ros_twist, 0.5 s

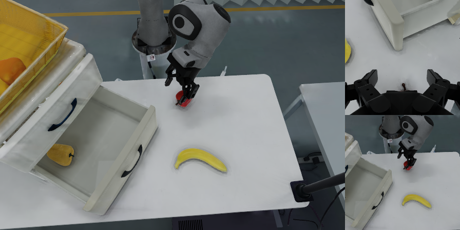R 457 62 151, 22 -43 -87, -86 -51 3, 85. Camera 931 7 862, -47 5 -88, 9 100 1

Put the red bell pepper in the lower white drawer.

twist: {linear: {x: -0.088, y: 0.107, z: -0.055}, angular: {x: 0.02, y: 0.03, z: 0.26}}
gripper: {position: 0.085}
